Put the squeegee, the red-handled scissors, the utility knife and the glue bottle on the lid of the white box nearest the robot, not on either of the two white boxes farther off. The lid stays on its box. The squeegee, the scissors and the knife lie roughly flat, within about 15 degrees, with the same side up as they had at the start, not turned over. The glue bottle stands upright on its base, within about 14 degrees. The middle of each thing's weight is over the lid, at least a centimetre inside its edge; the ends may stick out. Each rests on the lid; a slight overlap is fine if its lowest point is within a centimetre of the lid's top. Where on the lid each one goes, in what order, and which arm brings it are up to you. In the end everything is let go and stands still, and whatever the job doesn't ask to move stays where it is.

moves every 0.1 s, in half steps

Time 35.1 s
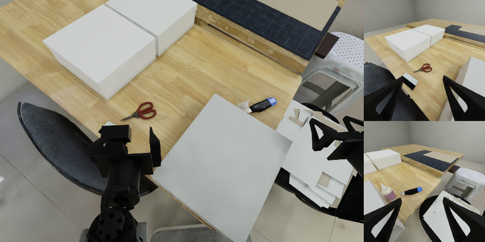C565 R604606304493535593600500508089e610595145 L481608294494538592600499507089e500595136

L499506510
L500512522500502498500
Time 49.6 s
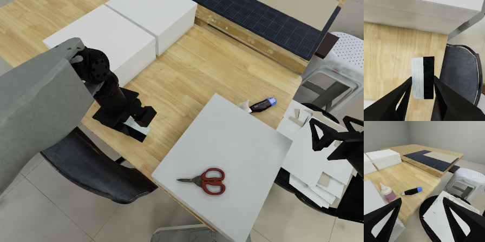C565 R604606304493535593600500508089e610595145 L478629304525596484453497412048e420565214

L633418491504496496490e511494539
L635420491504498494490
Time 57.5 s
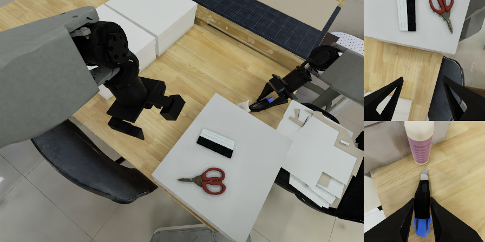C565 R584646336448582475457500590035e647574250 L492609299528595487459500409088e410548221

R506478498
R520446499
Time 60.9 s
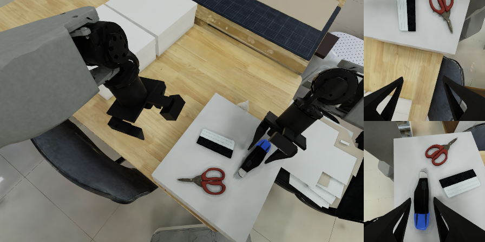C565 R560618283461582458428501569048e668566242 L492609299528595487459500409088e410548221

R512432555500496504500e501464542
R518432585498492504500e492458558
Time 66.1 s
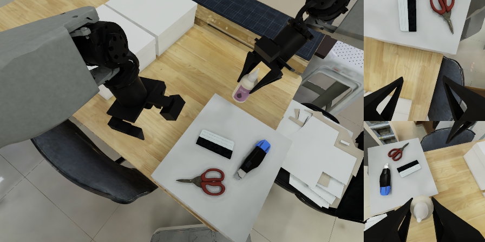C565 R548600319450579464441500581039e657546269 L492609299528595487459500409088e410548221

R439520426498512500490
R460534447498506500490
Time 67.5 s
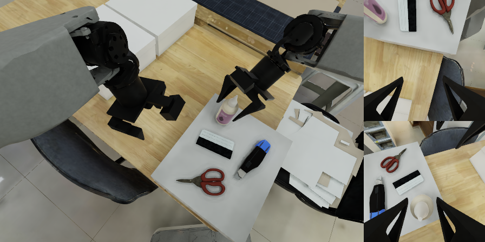C565 R539609308448578466445500583064e655552266 L492609299528595487459500409088e410548221

R510488507500500500507
R521474514
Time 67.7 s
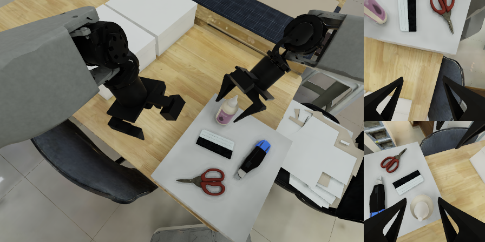C565 R539609308448578465445500583067e655552266 L492609299528595487459500409088e410548221

R531462518
R550446534500500498513
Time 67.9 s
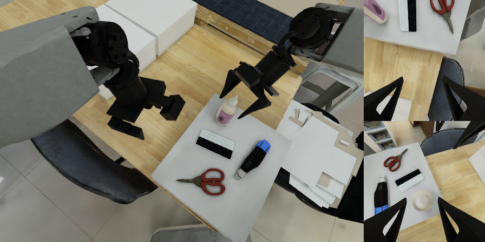C565 R542606310449578465445501583070e657550266 L492609299528595487459500409088e410548221

R563438543502502498513
R561450542502502500514
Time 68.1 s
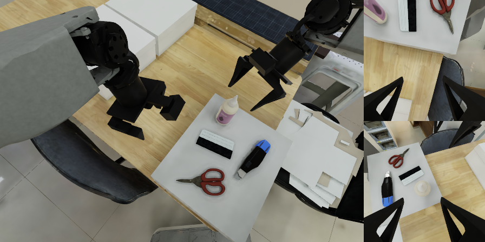C565 R547601314449579465445501583079e659547266 L492609299528595487459500409088e410548221

R557466538500500500508
R541484523
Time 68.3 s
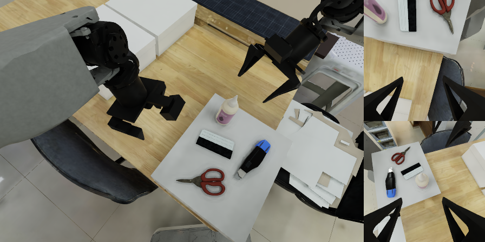C565 R553597319448579466445500583086e662544266 L492609299528595487459500409088e410548221

R527490516
R512494505
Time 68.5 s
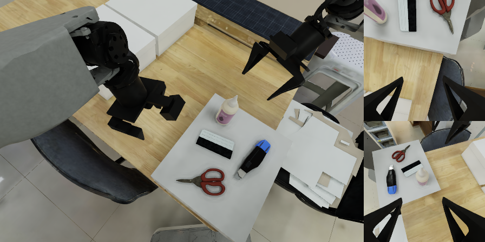C565 R555597319449579466445500584086e663544265 L492609299528595487459500409088e410548221

R504494500e502506494
R504496498e500506494
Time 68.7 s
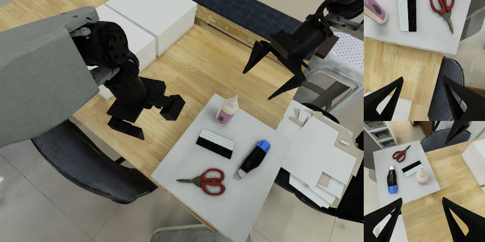C565 R555596320448578466445500583086e663544265 L492609299528595487459500409088e410548221

hold
R502502494
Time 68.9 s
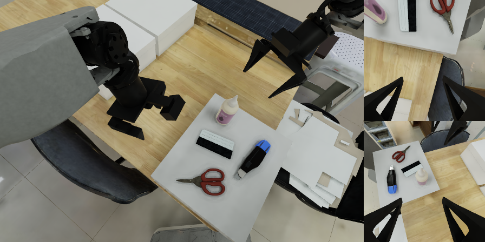C565 R555596320448578466445500584086e663544265 L492609299528595487459500409088e410548221

R502500496
hold
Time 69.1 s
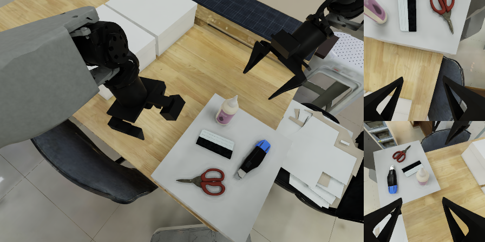C565 R556596320448578466445500583086e663544265 L492609299528595487459500409088e410548221

hold
hold
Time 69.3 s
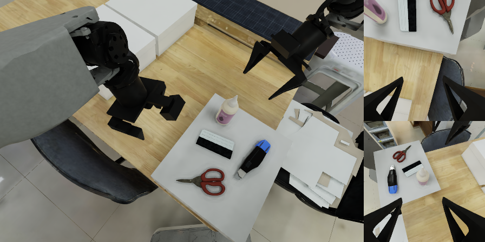C565 R556596320448578465445500583086e663544265 L492609299528595487459500409088e410548221

hold
hold
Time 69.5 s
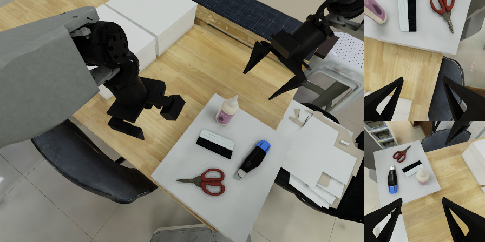C565 R556596320449578465445501583086e663544265 L492609299528595487459500409088e410548221

hold
hold
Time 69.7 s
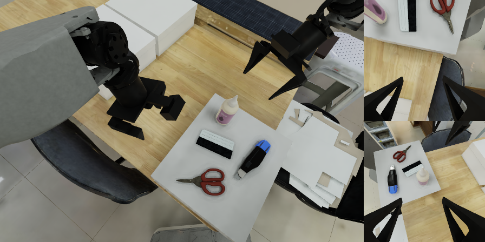C565 R556596319449578465445501583086e663544265 L492609299528595487459500409088e410548221

hold
hold
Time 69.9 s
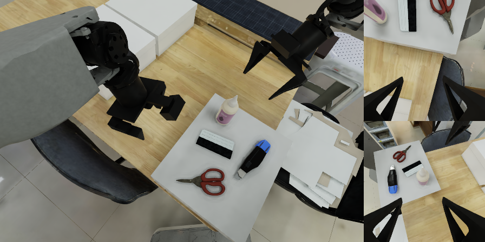C565 R556596320449578465445500583086e663544265 L492609299528595487459500409088e410548221

hold
hold
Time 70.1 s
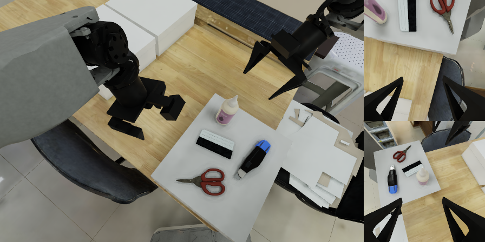C565 R556596320449578465445500583086e663544265 L492609299528595487459500409088e410548221

hold
hold
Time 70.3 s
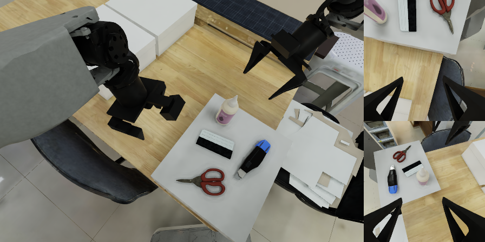C565 R556596320449578465445500583086e663544265 L492609299528595487459500409088e410548221

done
